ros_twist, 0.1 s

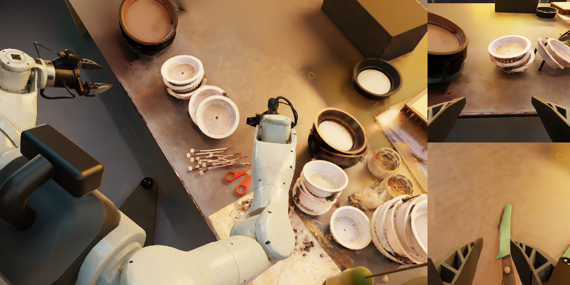R 629 -65 20, 57 36 -74, 52 -85 -1, 32. L 359 394 168, 75 -33 -57, -40 -92 1, 80. Camera 30 -289 1019, 37 28 -89, 60 -80 0

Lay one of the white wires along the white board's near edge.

right_twist: {linear: {x: -0.135, y: -0.001, z: 0.072}, angular: {x: -0.19, y: 0.49, z: 1.01}}
right_gripper: {position: 0.034}
left_twist: {linear: {x: 0.000, y: 0.000, z: 0.000}, angular: {x: 0.00, y: 0.00, z: 0.00}}
left_gripper: {position: 0.080}
